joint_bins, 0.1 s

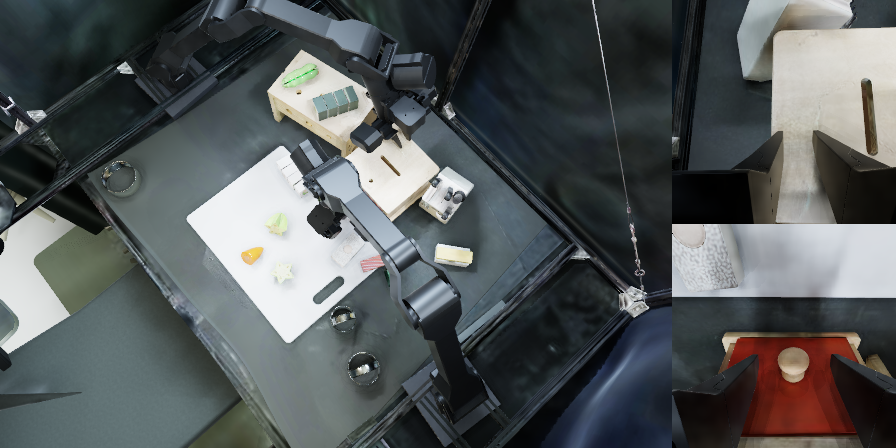R joints -1 125 101 -63 20 -98, 110 -51 69, 34 0 -94, -1 100 0, 52. L joints 26 132 121 -51 13 27, 260 -26 124, 5 -51 -86, -100 -3 -4, 21. Camera -137 -273 1061, 18 20 -96, 76 -65 0

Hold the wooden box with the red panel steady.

127 128 126 131 128 127 154 128 129 129 127 128 128 65
